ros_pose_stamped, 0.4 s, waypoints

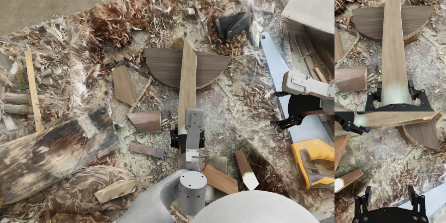R 316 -267 162, 27 55 -79, 90 -44 0, 70. L 342 -36 70, 69 -18 -70, -28 -96 -2, 49. Camera 127 79 1162, 25 -7 -97, -27 -96 0
right_pose: {position: {x: 0.3165, y: -0.2668, z: 0.1616}, orientation: {x: -0.804, y: -0.499, z: -0.275, w: 0.171}}
right_gripper: {position: 0.0697}
left_pose: {position: {x: 0.3425, y: -0.0363, z: 0.0703}, orientation: {x: 0.911, y: -0.135, z: 0.387, w: 0.044}}
left_gripper: {position: 0.0485}

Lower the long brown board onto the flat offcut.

right_pose: {position: {x: 0.3164, y: -0.2667, z: 0.1614}, orientation: {x: -0.804, y: -0.499, z: -0.274, w: 0.172}}
right_gripper: {position: 0.0706}
left_pose: {position: {x: 0.3400, y: -0.0734, z: 0.0729}, orientation: {x: 0.917, y: -0.087, z: 0.388, w: 0.030}}
left_gripper: {position: 0.0343}
